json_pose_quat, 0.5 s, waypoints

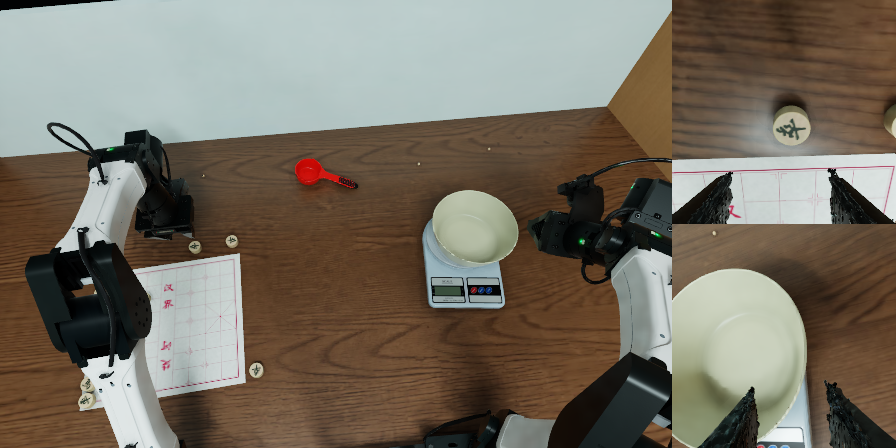R 338 -399 178, 67 12 -74, -13 -95 -27, 32. L 460 282 79, 5 -1 -100, 1 -100 1, 39. Camera 23 -15 813, 50 -3 -87, -10 -99 -2
{"right": {"position": [0.338, -0.399, 0.178], "rotation": [0.106, -0.925, 0.109, -0.348], "gripper": 0.032}, "left": {"position": [0.460, 0.282, 0.079], "rotation": [0.003, 1.000, 0.006, 0.024], "gripper": 0.039}}

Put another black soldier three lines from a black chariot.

{"right": {"rotation": [0.106, -0.925, 0.109, -0.349]}, "left": {"position": [0.460, 0.280, 0.070], "rotation": [-0.002, 1.000, 0.005, 0.012], "gripper": 0.040}}
